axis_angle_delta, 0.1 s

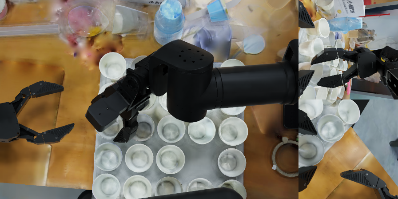R 287 99 75, -26 39 -88, 83 55 0, 67. L 342 179 108, 17 -96 -24, -99 -17 0, 85. Camera 155 19 1060, 18 -3 -98, -15 -99 0

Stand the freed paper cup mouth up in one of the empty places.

right position: -0.1 0.0 -0.8; gripper: 6.1
left rotation: -0.82 -0.35 -0.45 0.1; gripper: 8.6
